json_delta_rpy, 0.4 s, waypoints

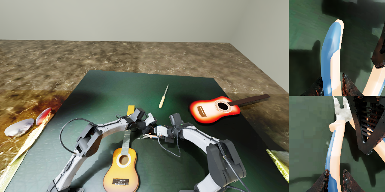R 323 -178 67, 21 53 -82, 97 -4 23, 17. L 375 -136 51, -1 -81 -58, -94 -19 29, 21. Camera -77 -66 857, 70 1 -71, 2 -100 1

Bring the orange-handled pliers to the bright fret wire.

{"right": {"position": {"x": 0.5, "y": -0.2, "z": 0.3}, "rotation": {"roll": 0.1, "pitch": 0.2, "yaw": -0.6}, "grip": 0.00}, "left": {"position": {"x": 3.3, "y": 0.8, "z": -1.3}, "rotation": {"roll": 0.8, "pitch": 2.0, "yaw": 3.0}, "grip": 0.00}}
